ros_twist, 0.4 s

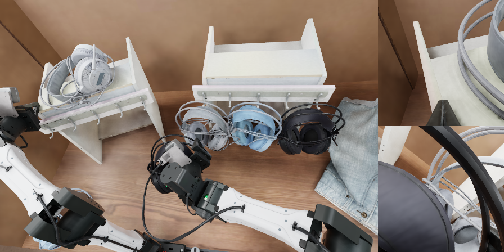R 300 124 249, 92 21 -32, 36 -78 51, 68. L 349 586 423, 94 10 -31, 9 -99 -7, 0. Camera -9 -15 859, 53 20 -82, 11 -98 -17

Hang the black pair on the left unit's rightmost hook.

right_twist: {linear: {x: 0.014, y: 0.104, z: 0.047}, angular: {x: -0.12, y: -0.29, z: 0.10}}
right_gripper: {position: 0.027}
left_twist: {linear: {x: 0.000, y: 0.000, z: 0.000}, angular: {x: 0.00, y: 0.00, z: 0.00}}
left_gripper: {position: 0.000}
